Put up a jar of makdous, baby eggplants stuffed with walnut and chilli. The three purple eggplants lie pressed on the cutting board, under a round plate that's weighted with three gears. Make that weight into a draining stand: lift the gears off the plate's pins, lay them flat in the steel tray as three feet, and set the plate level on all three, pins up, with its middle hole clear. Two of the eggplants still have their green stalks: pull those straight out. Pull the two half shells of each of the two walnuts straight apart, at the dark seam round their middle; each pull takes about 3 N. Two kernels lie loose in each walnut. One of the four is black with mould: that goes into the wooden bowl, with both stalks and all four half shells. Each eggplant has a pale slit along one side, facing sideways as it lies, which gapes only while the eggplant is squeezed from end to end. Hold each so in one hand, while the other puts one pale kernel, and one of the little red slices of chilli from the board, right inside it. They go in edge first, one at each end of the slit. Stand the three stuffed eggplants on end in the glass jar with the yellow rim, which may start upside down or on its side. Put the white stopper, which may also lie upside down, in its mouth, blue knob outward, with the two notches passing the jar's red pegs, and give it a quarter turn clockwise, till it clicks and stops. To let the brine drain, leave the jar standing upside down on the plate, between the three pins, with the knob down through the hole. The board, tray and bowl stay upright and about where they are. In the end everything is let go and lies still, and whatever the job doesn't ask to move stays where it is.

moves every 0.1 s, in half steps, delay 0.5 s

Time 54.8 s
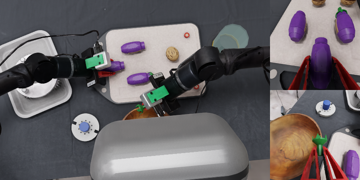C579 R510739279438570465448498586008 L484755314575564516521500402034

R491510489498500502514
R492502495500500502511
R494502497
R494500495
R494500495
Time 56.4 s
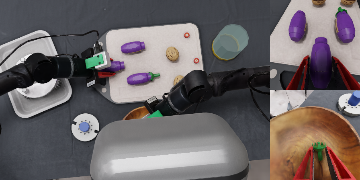C579 R508750266442570458441500581021 L484755314575564516521500402041

R556500646507540493500 L585484454504506498500
R554516628507536493505 L567514469
R546520605505530494505 L552524479500506498500
R524524565502520496500 L533524493
R505526533500510498500 L522520498
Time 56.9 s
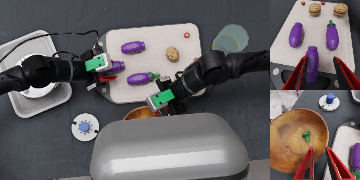C579 R515739283439573469455501590021 L487743309574565517523499403044

R493522509 L516510498
R490522499 L512502497
R492512495 L510500499
R496504496 L508500499
L508500499
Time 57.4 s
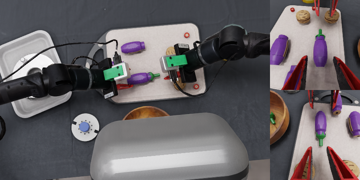C579 R524743307437576486479500598025 L498746304574565516521500402044

L508500499
L508500499
L504500500
hold
hold
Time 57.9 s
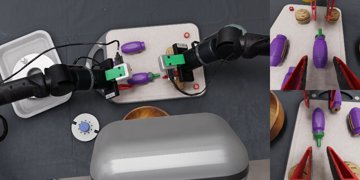C579 R523746308437576487480500598025 L499747304574565516521500402044

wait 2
R492514499 L508512501
R486528499502498500500 L516526504
R482534494 L522530500
R483532492 L524524500
R485528492 L520520502
R485526492 L518520502
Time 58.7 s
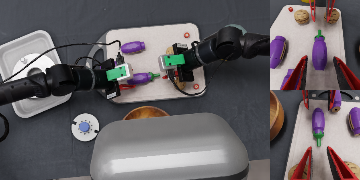C579 R522747308437576487480500598025 L500747304574565516521500402044

R490518495498500500475 L512512501500502498482
R494508497498500500475 L508504501500502498482
R498502498498500500488 L502498500500500500490
R500502500500500500493 L502498500500500500494
R508502503500500500493 L500498500500500500494
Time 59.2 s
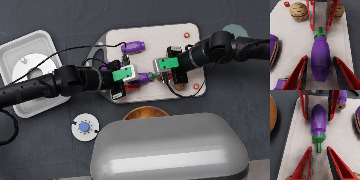C579 R519753308437576487479499598025 L503754305574565515521500402044

R516502504498500500493 L496498500500500500494
R522502504 L492498499500500500504
R526502505 L488500499
R531502507 L486500499
R535502510 L482502500
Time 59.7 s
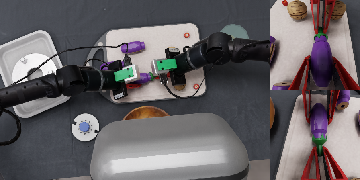C579 R518755307437576487478499598008 L504755305575565515520500402033

R531504509 L480502502
R520504506 L484502502
R508500503 L494500501
R506500503 L496500500
R506500501 L496500500
